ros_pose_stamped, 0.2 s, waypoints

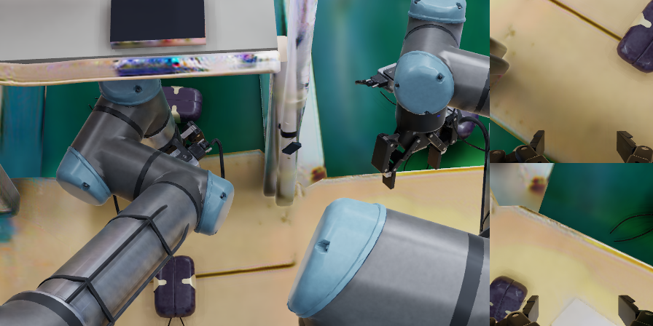R 564 -352 137, -40 0 -92, 41 -89 -18, 88. L 587 36 116, -2 -10 -99, -59 80 -7, 82. Camera 47 -52 1257, 44 -3 -90, -6 -100 0
right_pose: {position: {x: 0.5644, y: -0.3515, z: 0.1374}, orientation: {x: -0.953, y: -0.225, z: 0.198, w: 0.046}}
right_gripper: {position: 0.0876}
left_pose: {position: {x: 0.5869, y: 0.0358, z: 0.1156}, orientation: {x: 0.310, y: -0.949, z: 0.047, w: 0.025}}
left_gripper: {position: 0.0817}

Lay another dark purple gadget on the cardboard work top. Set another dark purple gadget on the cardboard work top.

right_pose: {position: {x: 0.6635, y: -0.4219, z: 0.1342}, orientation: {x: -0.926, y: -0.371, z: 0.072, w: 0.029}}
left_pose: {position: {x: 0.7045, y: 0.0381, z: 0.1016}, orientation: {x: 0.496, y: -0.864, z: 0.068, w: 0.056}}
left_gripper: {position: 0.0776}
